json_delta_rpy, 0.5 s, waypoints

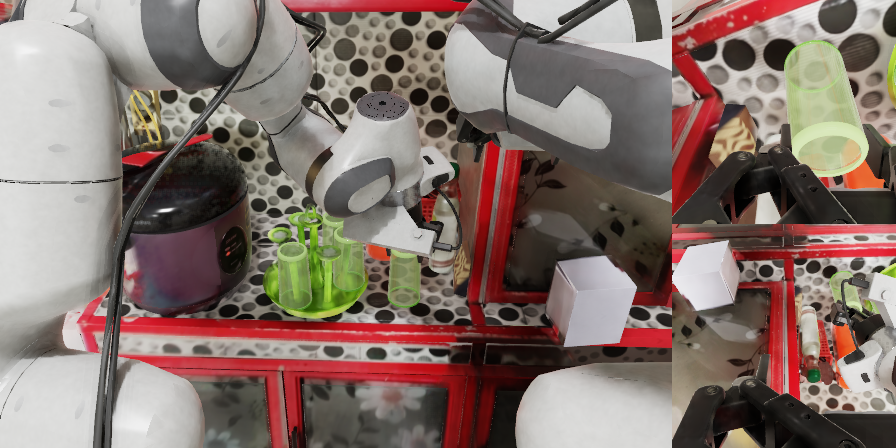R 354 -177 407, 49 0 -87, 2 100 2, 87. L 564 -68 115, 33 -14 -93, 35 94 -1, 53. Camera -308 -6 738, 84 6 -54, 5 -100 -2

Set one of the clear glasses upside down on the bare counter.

{"left": {"position": {"x": 3.0, "y": -1.9, "z": -12.6}, "rotation": {"roll": 0.3, "pitch": -1.3, "yaw": 0.5}, "grip": 0.14}}
